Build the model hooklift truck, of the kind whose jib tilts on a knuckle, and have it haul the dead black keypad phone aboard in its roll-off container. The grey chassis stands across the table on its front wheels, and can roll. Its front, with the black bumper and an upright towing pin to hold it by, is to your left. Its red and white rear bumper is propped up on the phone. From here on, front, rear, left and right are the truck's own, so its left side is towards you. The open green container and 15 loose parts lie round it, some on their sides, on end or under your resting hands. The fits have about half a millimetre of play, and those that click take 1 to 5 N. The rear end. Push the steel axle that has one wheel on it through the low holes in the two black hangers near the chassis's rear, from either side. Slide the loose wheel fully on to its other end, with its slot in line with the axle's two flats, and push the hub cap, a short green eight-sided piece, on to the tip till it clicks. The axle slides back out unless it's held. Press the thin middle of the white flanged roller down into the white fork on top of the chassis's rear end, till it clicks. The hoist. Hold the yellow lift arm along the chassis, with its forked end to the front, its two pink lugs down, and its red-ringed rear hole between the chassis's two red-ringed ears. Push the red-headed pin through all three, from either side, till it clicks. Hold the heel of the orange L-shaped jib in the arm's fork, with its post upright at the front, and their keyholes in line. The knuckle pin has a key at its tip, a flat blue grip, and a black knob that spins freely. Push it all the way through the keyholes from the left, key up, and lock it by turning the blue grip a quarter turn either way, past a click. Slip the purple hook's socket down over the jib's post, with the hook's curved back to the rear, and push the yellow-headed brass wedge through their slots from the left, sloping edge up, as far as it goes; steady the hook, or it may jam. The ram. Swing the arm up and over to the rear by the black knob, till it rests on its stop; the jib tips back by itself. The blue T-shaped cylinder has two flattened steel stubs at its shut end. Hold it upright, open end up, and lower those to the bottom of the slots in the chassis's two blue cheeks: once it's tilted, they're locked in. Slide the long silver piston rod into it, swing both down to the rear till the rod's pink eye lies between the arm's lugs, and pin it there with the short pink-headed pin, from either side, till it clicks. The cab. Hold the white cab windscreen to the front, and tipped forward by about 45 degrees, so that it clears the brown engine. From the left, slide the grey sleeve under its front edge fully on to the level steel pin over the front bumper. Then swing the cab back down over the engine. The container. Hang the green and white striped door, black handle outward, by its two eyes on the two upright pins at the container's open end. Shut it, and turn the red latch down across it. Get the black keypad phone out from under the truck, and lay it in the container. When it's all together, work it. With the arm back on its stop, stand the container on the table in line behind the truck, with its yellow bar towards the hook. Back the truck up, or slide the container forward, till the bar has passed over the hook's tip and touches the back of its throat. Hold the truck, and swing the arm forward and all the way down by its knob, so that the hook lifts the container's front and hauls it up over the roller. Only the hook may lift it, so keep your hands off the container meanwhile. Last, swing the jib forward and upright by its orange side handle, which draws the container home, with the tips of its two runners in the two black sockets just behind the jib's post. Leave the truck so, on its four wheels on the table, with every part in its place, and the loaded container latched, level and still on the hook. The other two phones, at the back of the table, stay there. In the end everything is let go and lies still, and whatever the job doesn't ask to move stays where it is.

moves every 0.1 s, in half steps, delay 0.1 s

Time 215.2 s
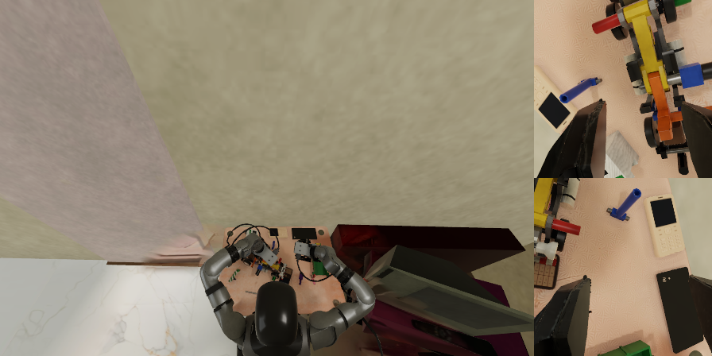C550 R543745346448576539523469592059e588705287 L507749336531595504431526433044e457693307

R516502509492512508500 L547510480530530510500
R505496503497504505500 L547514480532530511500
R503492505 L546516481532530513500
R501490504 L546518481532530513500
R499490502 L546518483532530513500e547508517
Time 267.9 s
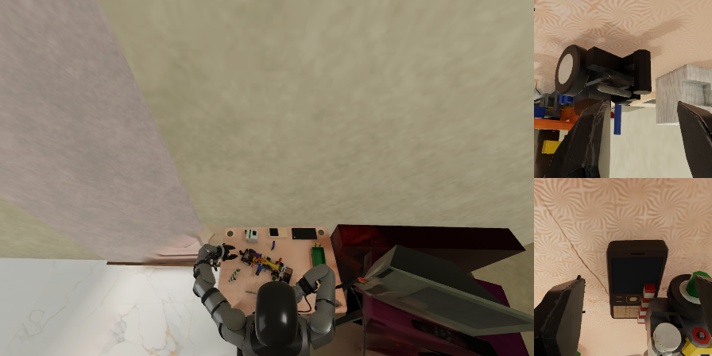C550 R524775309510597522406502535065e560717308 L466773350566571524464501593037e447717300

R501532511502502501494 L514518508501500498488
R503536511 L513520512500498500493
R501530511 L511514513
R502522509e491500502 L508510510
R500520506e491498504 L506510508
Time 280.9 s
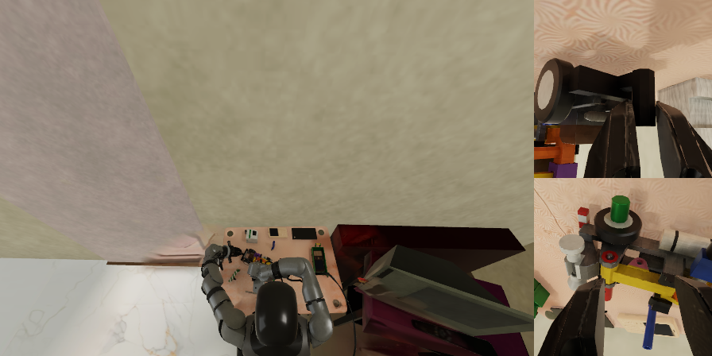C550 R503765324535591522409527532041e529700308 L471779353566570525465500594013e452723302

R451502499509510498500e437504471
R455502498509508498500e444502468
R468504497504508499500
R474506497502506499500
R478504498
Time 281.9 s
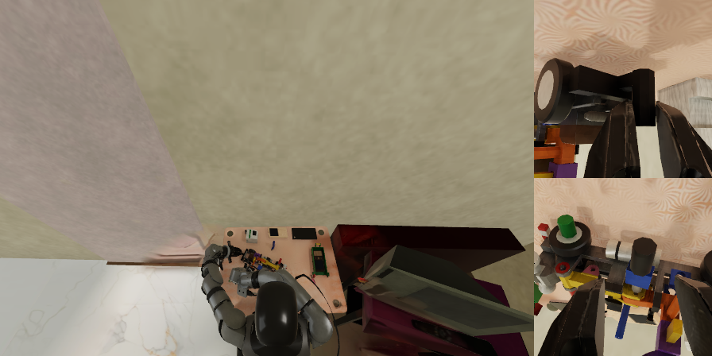C550 R491767323539588527412527539041e514704299 L471779353566570525465500594013e452723302

R492504498
hold
R499502498
R499502498
R499504496
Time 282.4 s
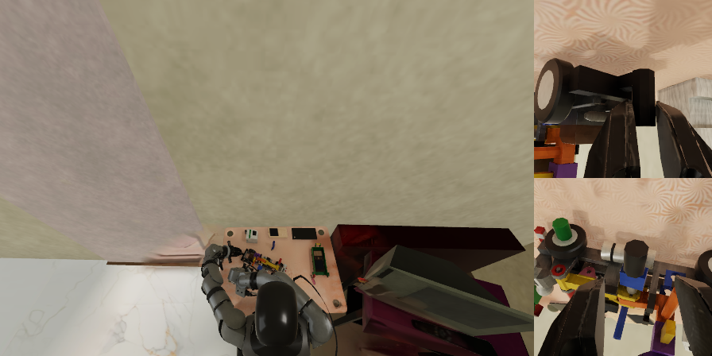C550 R491767323540588527412527540041e513705297 L471779353566570525465500594013e452723302

hold
hold
hold
hold
R505512505501500502488
R510522509501502502488
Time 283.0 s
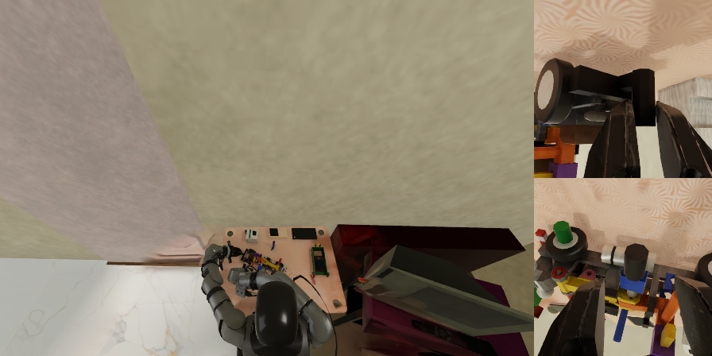C550 R491768322539588526412527540036e513706297 L471779353566570525465500594013e452723302

R514526510501502502493
R513520514501504502500
R509510513
R505508512
R505508512
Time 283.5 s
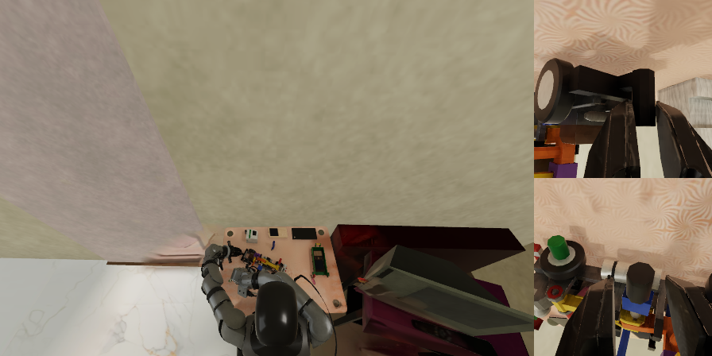C550 R493773323538589524413526542030e515709298 L471779353566570525465500594013e452723302

R507512512
R506512510
R506510510
R502504509
R500500506
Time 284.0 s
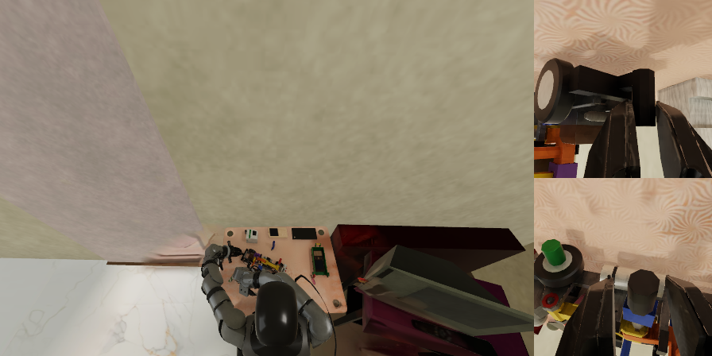C550 R494776324538589523413526542030e515710298 L471779353566570525465500594013e452723302

R498498506
R499498504
R499498504
R499498504
hold
hold
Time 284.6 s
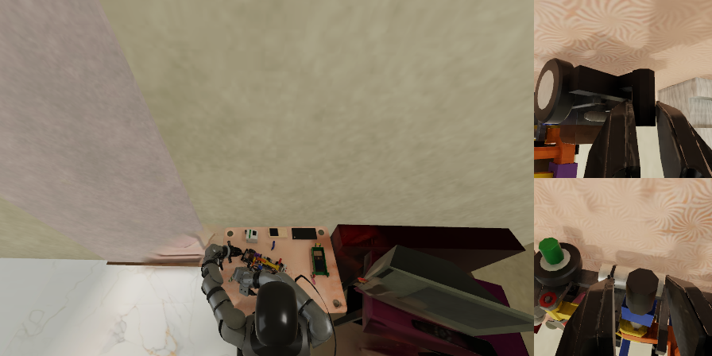C550 R494776325538589524413526542030e515710298 L471779353566570525465500594013e452723302

hold
R499500502500498500471
R500500500500500500471
R500500500500500500483
R500500500500500500483
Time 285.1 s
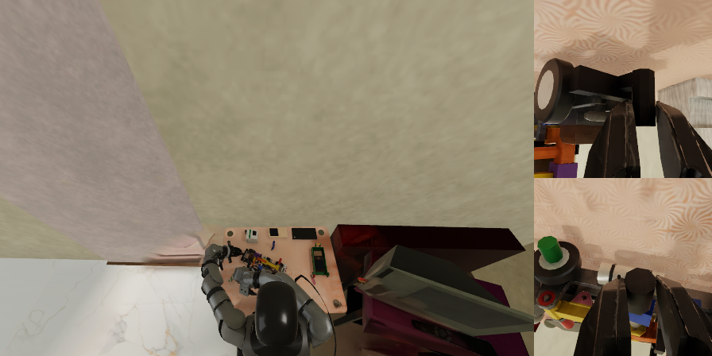C550 R494776325538589525413526541018e515709299 L471779353566570525465500594013e452723302

R500500500500500500483
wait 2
R501486498
R503474495
R511454490
R516442488
R527440483
R535444478
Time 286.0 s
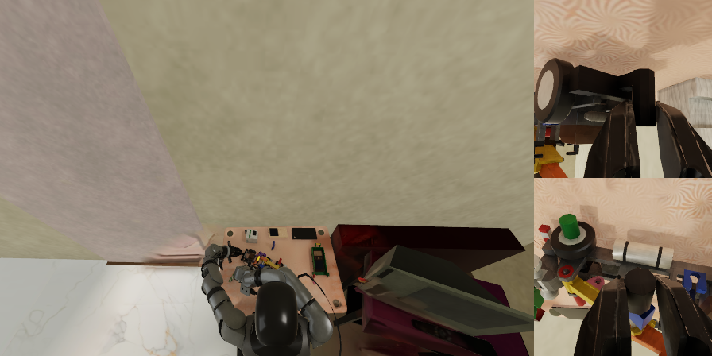C550 R497766324538589526412526541018e519700302 L471779353566570525465500594013e452723302

R545454471
R552458468
R561470467e535444507
R565480466e536452506
R568494464
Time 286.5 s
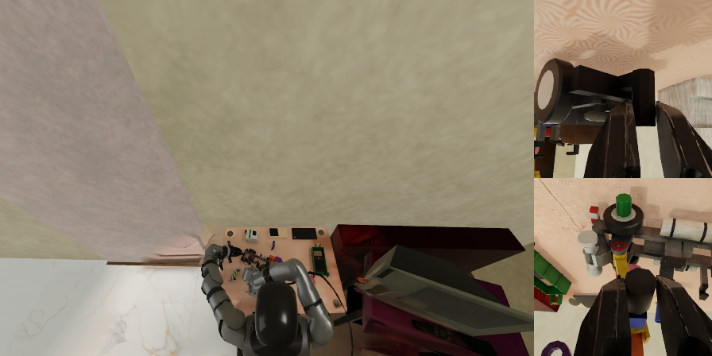C550 R509756318538589527412525540018e526688305 L471779353566570525465500594013e452723302

R565504466
R548506476
R539512479
R531514484
R529516485
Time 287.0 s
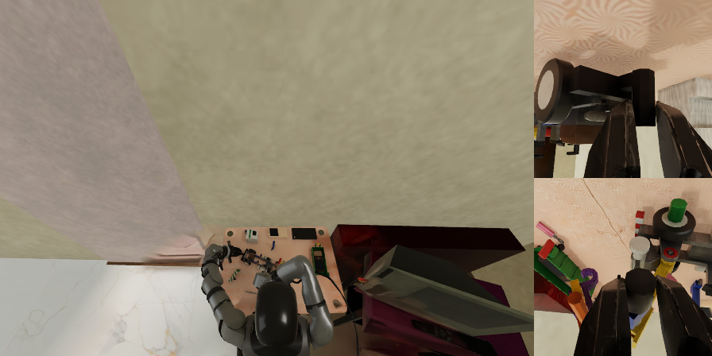C550 R519758314540588525413527541018e531686306 L471779353566570525465500594013e452723302

R522514487
R517510490
R515510492
R513510491
R513510491
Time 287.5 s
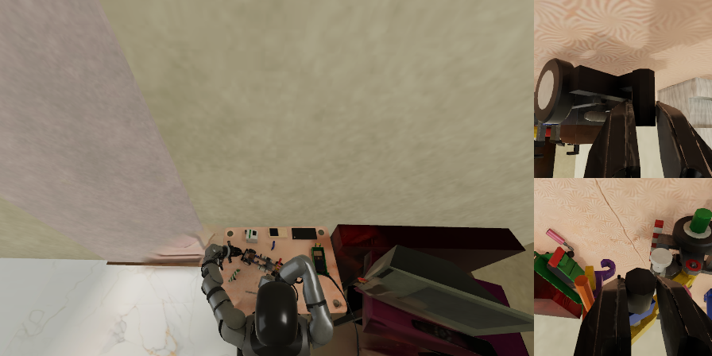C550 R523760312539588526413527541018e532687307 L471779353566570525465500593013e452723302

R512510493
R510508492
R507504496
R503502497
R503502497
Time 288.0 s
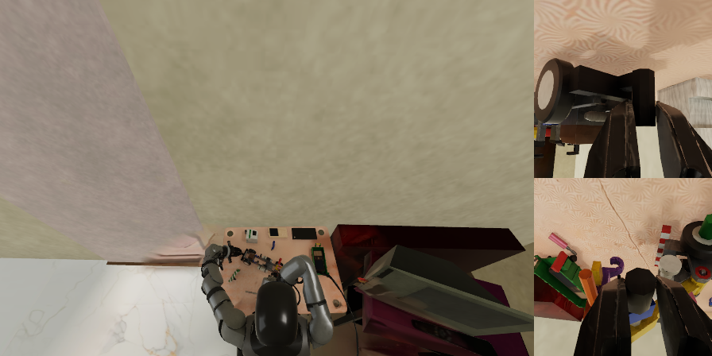C550 R524761312539588526413527541018e533688308 L471779353566570525465500593013e452723302

R503502497
R503500497
R503500497
hold
hold
hold
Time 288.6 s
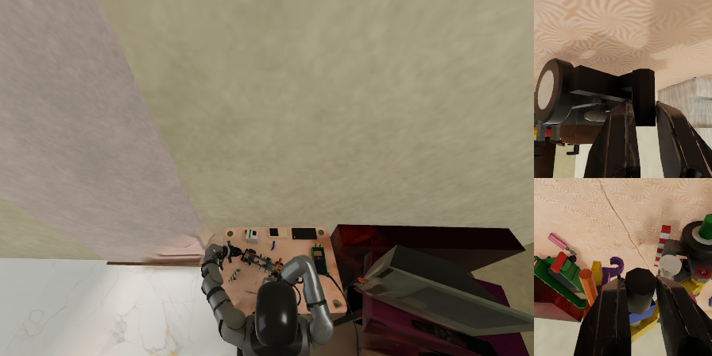C550 R524761312538589526413526541018e533688308 L471779353566571525464501593014e453723302

R501500498
R498502499
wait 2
R498500499500498500514 L500500500500500500514
R498500499500498500512 L500500500500500500513
R500500500500498500509 L502500501501500498509
L503494505
L503494505
L502492507
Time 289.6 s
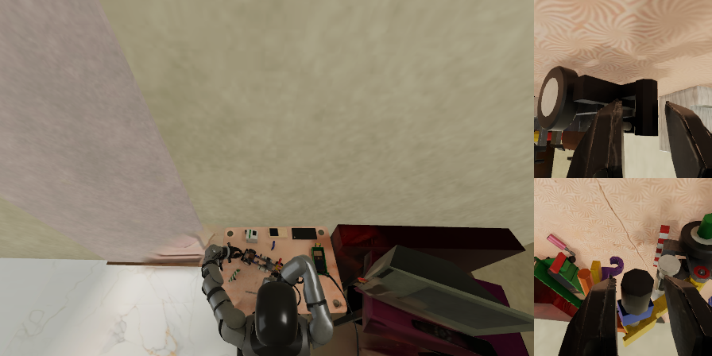C550 R524761312538589526413526541028e533688308 L471780352566571525464501593024e452723302

L503494503
L501496502
R491484494491502504500 L489484495
R485466488481506509500 L473470491
R487452501483512516500 L493460488495496505520
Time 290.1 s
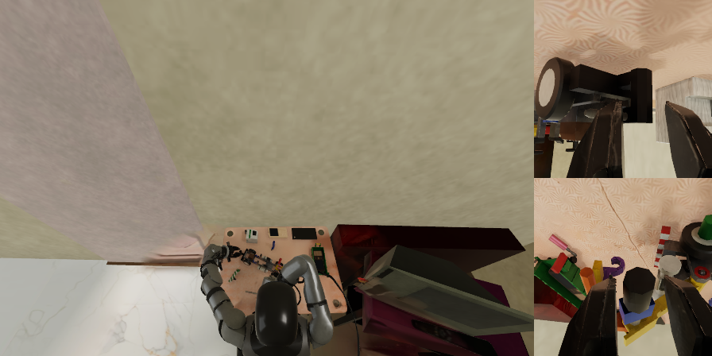C550 R523758311536591520413525542028e538685308 L468774353566569528462500592029e450718302

R495446517492518521500 L520460489487490509520
R508456533507522521500 L552474485480484513511
R516466540515524521500 L564492484475482514500
R524474542521526522500 L570498486475478516500
R527474545525528523500 L568494493476474518500
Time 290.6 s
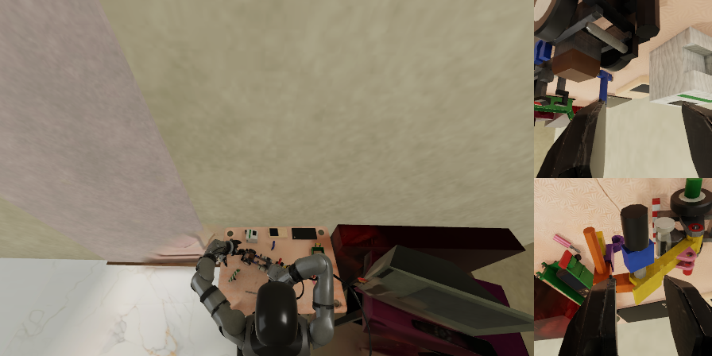C550 R527749319524595521420508559028e550680306 L478765355555578530449503586044e449703303

R526478540523526523500 L576490496479470517500
R526482536521526522500 L577490498479468515500
R516488525514518516500 L556492499485478510500
R515490523514518518500 L558492501487476509500
R517488527517522521500 L566490509489472511500
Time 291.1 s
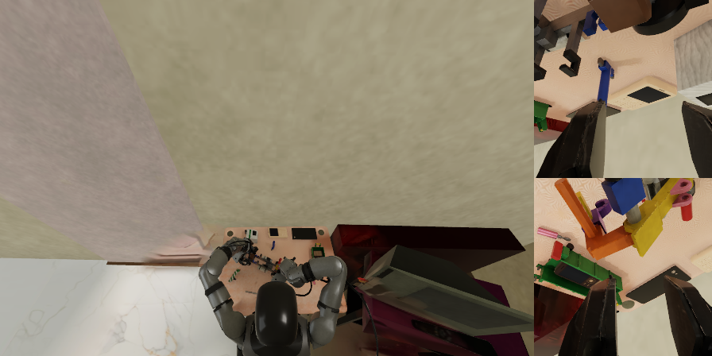C550 R532747325516594529430491571028e560679304 L490764355540586531433505574044e457697307

R517488523514520518500 L560488508492476508500
R515488523516518519500 L558488509493472511500
R518490524517520523500 L563490513492468512500
R514492518514518518500 L558492507494476509500
R514490518513518520500 L548494513496474507500
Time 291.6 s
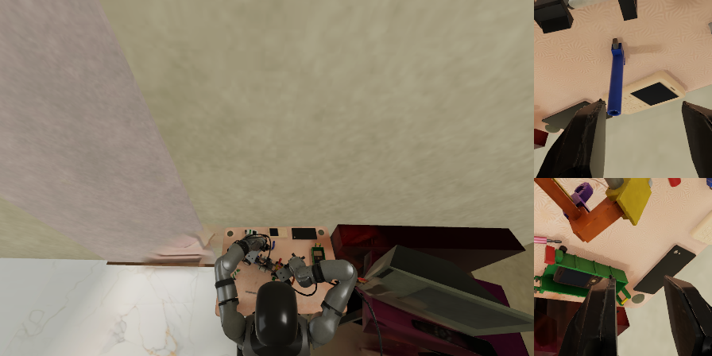C550 R538745329507593536447473581028e570682300 L506763357524592532418502557044e471697312

R517490521516520525500 L552500514495472509500
R525492523518526532500 L547500509497480505500
R523492523518526532500 L512498508498486501500
R521492520518526534500 L497496505
R520492518518524534500
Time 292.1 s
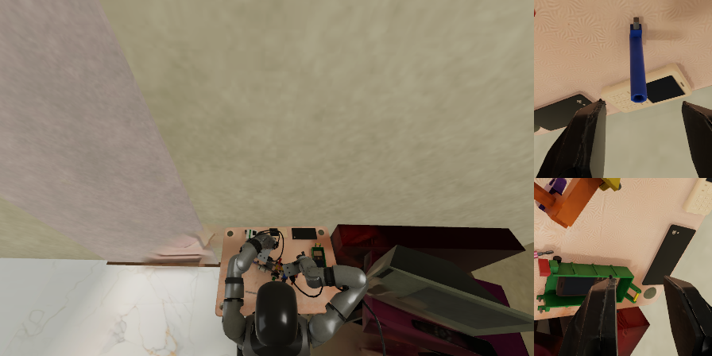C550 R546746333496589545474455586028e580687293 L512763358518593533412500548044e480699313

R517496513515522535500
R515496512515520537500 L504500499
R518498511515522537500
R518498509515522537500
R519502507514522539500
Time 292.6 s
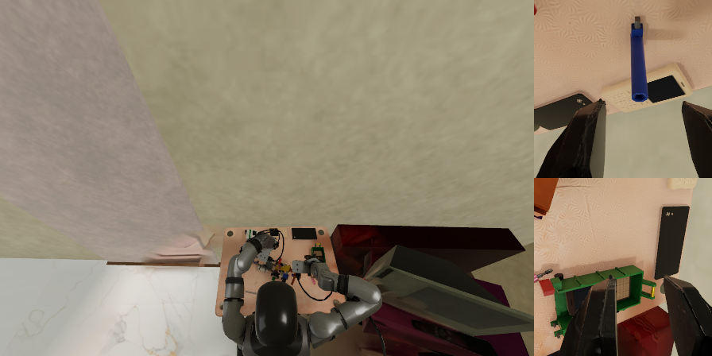C550 R552748333485583553501446584028e588690283 L512763358518593532412500548044e480700313

R520504503512520540500
R518506501512518539500
R517508498510516534500
R511504499508512525500
R507504498505508520500
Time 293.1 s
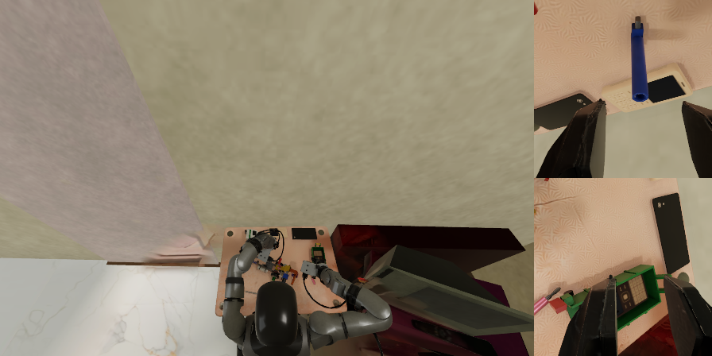C550 R557751332473574562529445579028e592690272 L512763358518593532412500548044e480700313

R505506495504506516500
R508508494503506513500
R507506496503506511500
R509506496503506511500
R510506494503506511500
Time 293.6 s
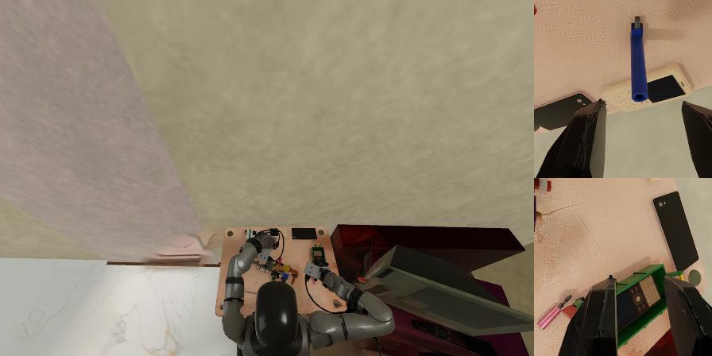C550 R558753330469571563537448577028e592690270 L512763358518593533412500548044e480700313

R507502498502504507500
R504498501
R501498502
R503498503
hold
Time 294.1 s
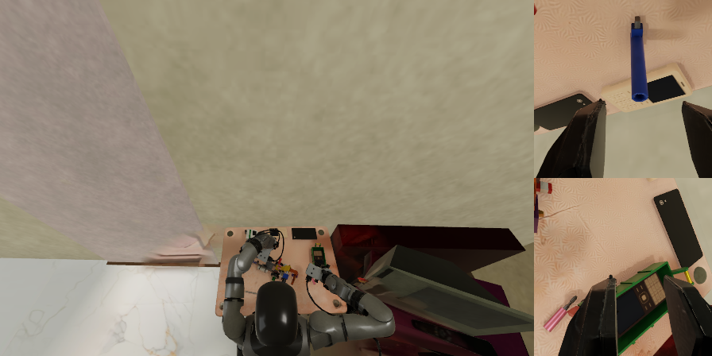C550 R559753329468570564540449576028e592690269 L512763358518593533412500548044e480700313

hold
hold
hold
hold
hold
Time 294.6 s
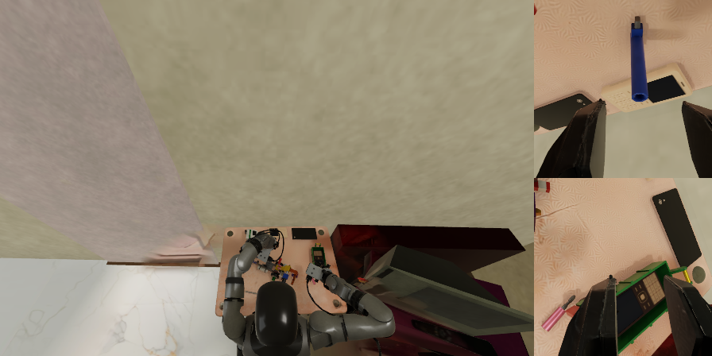C550 R560753330468569564540448576028e592690269 L512763358518593533412500548044e481700313

hold
hold
L503516505500500500482
L506528510500500500482
L504532516502500501490
L497526520
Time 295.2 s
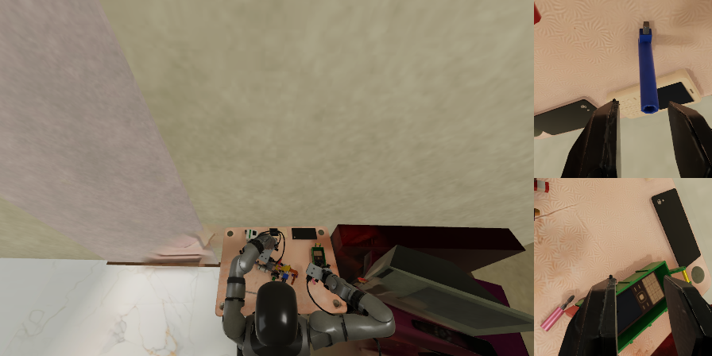C550 R560753330468569564540448576028e592690269 L514767359519593531413501549027e483703313

L494518515
L494514513
L495514511
L495514511
L493514511
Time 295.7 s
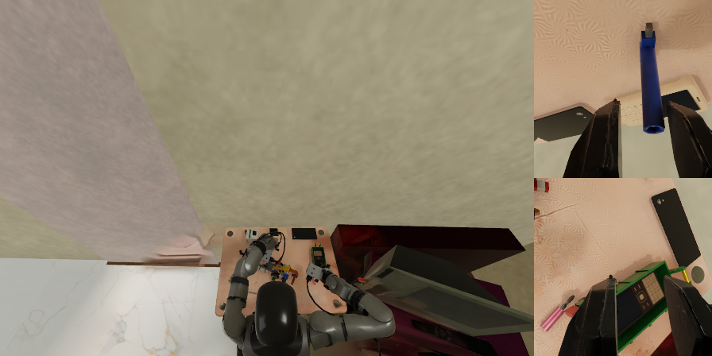C550 R560753330468569564540448576028e592690269 L515771360519593532413501549027e487707313

L493514511
L491510510
L489504510
L490500508
L491500504
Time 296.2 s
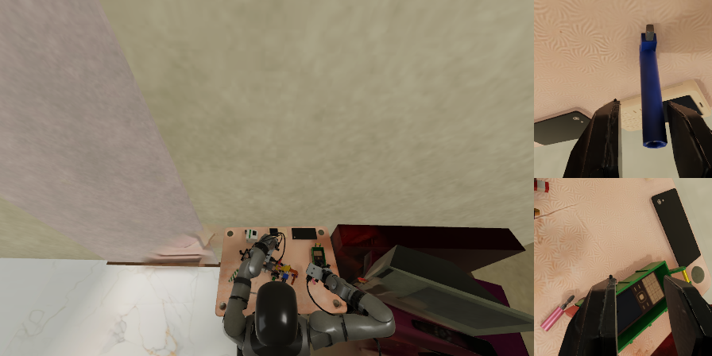C550 R560753330468569564540448576028e592690269 L515773361520593532413502548027e490710312

L491500504
L493502502
L495500503
L496500501
hold
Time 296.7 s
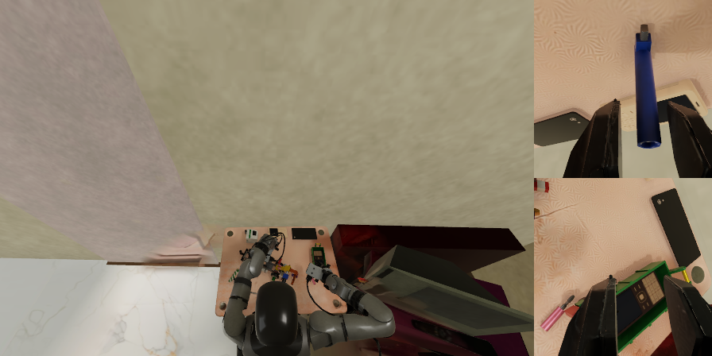C550 R560753330468569564540448576028e592690269 L514773362518593533412500548027e490711312

hold
L504498501
L504496501
L504498501
L501498502
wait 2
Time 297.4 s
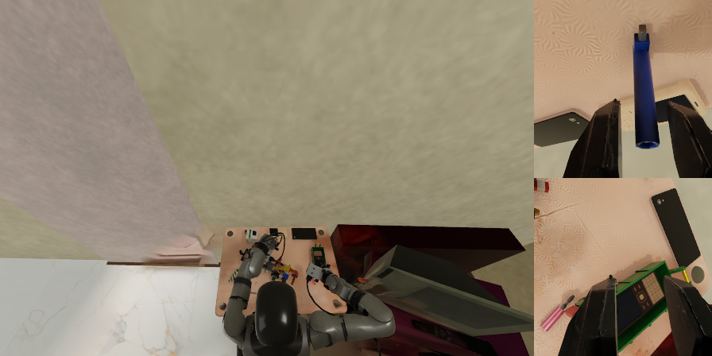C550 R560753330468569564540448576028e592690269 L515773362518593533413500548027e490710312

hold
hold
L498500499500498500473
L500500500500498500473
L502500499498500499488
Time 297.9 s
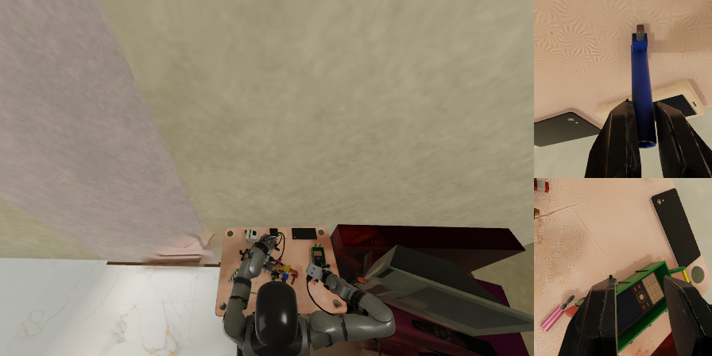C550 R560753330468569564540448576028e592690269 L514773362518593533412500548012e490711312

L505500497498500499489
L498502499500500500489
L494502500499498502489
hold
hold
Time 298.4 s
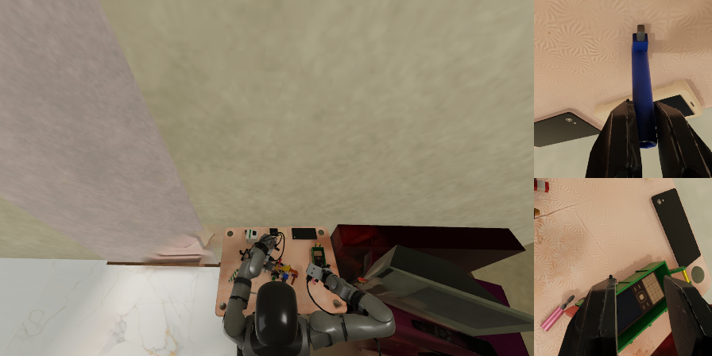C550 R560753330468569564540448576028e592690269 L515773362518593533412500548012e488708312

L496472499
L494444498
L489418480
L483412464492502498490
L468418448490500497490
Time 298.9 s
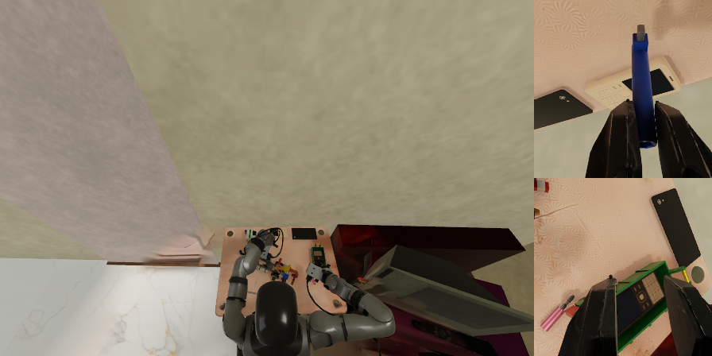C550 R560753330468569564540448576028e592690269 L508759363514593535411497545012e481700312

L465430439488500499490
L455462438488500499490
L458490439487500501490
L467504447490500499490
L479514461494502498490
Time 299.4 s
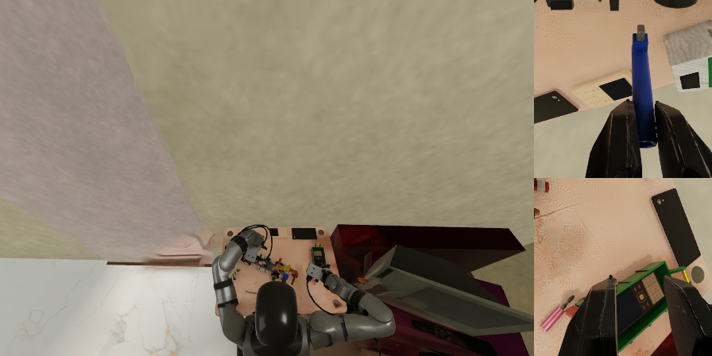C550 R560753330468569564540448576028e592690269 L495751352512595529409499541012e465690309

L487526472496502499490
L493530479
L495522486
L503516488
L507514489
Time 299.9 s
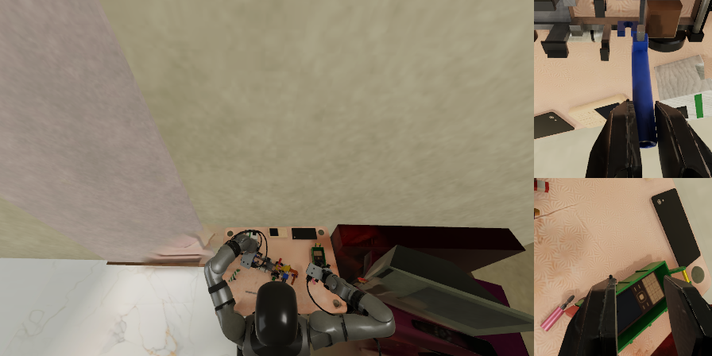C550 R560753330468569564540448576028e592690269 L491757347512596527409500541012e459691307

L509514488
L509512490e491516502
L509512490e491518502
L513508491
L514502493
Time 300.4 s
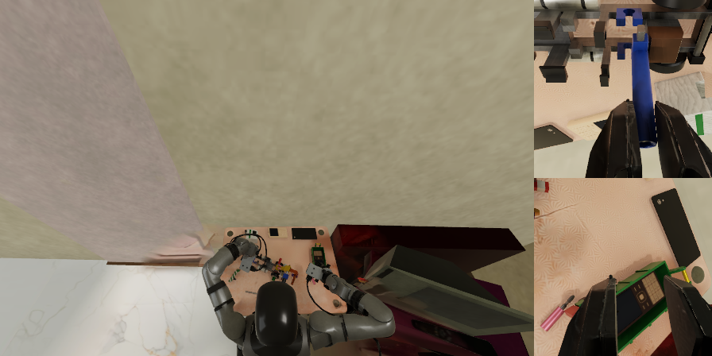C550 R560753330468569564540448576028e592690269 L490760344511596526409499541012e457693307

L513500497
L513498499
L515496500
L515496500
L513494499
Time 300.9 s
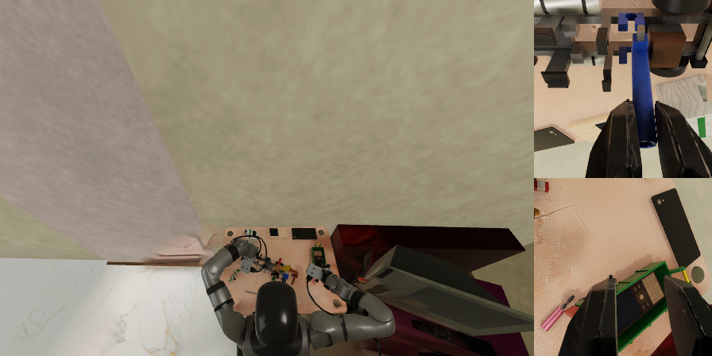C550 R560753330468569564540448576028e592690269 L490761344511596527409499541012e457694307

L513496499
L511496499
L506498502
L504498501
hold
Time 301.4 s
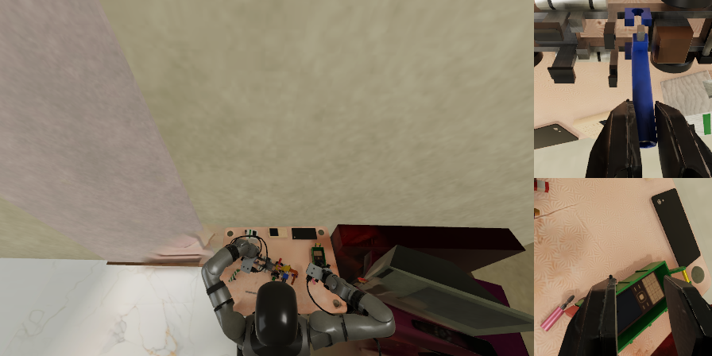C550 R560753330468569564540448576028e592690269 L492760344512596527409500542012e457694307

hold
hold
L500504500498498499490
L500508500
L500506500
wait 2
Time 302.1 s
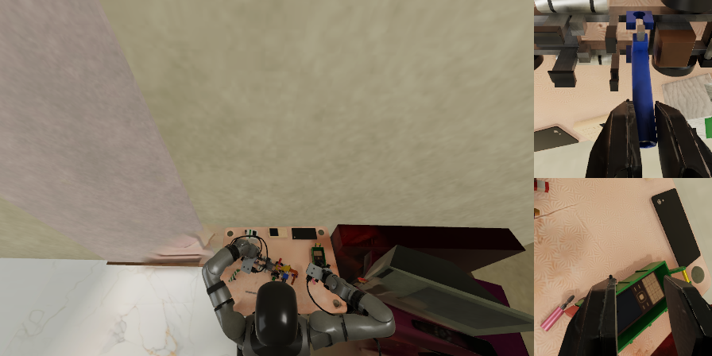C550 R560753330468569564540448576028e592690269 L492761344512596526409500542012e457695307

hold
L501502502502498501490
L502506501
L500508500
L501508498
L501508498
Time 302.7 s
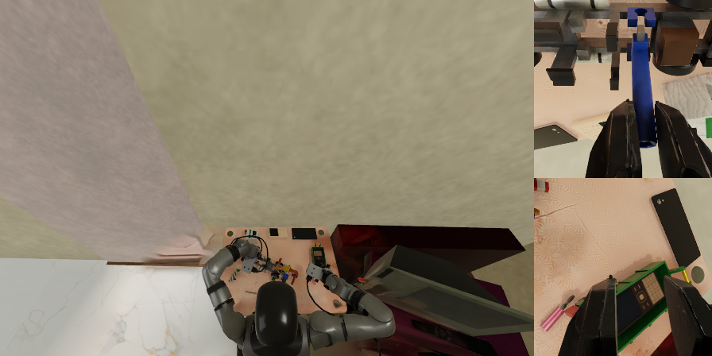C550 R560753330468569564540448576028e592690269 L492762344512595527409500541012e457695307

L499510498
L498510499
L498510499
L498512499
L496514499
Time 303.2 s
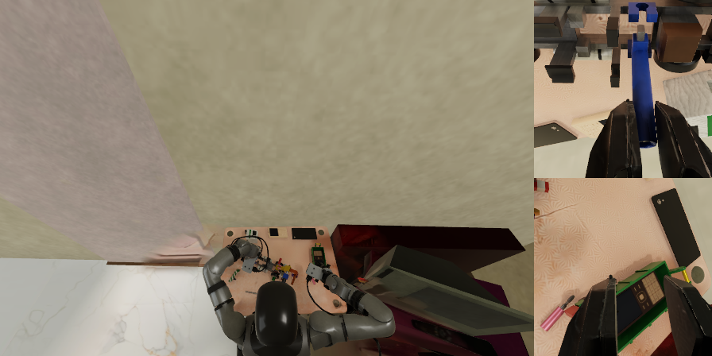C550 R560753330468569564540448576028e592690269 L492762345513595528409500541012e458695308

L497518497
L495520497
L494520492
L493520488495500505490
L493520488495500505490
